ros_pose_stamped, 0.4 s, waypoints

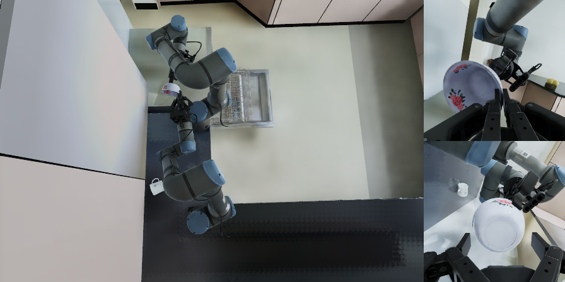R 125 -437 1159, 15 99 -7, -42 13 90, 87. L 87 -373 1166, 15 -99 -2, -95 -15 26, 6. Camera -76 141 2418, 0 -20 -98, -100 2 0
right_pose: {position: {x: 0.1249, y: -0.4366, z: 1.1593}, orientation: {x: -0.107, y: 0.725, z: 0.649, w: 0.203}}
right_gripper: {position: 0.0874}
left_pose: {position: {x: 0.0868, y: -0.3727, z: 1.1660}, orientation: {x: 0.597, y: -0.390, z: 0.470, w: 0.521}}
left_gripper: {position: 0.0060}

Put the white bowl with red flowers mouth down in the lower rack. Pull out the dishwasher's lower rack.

right_pose: {position: {x: 0.1293, y: -0.4062, z: 1.1569}, orientation: {x: -0.108, y: 0.728, z: 0.646, w: 0.203}}
left_pose: {position: {x: 0.0867, y: -0.3726, z: 1.1660}, orientation: {x: 0.597, y: -0.390, z: 0.470, w: 0.521}}
left_gripper: {position: 0.0000}
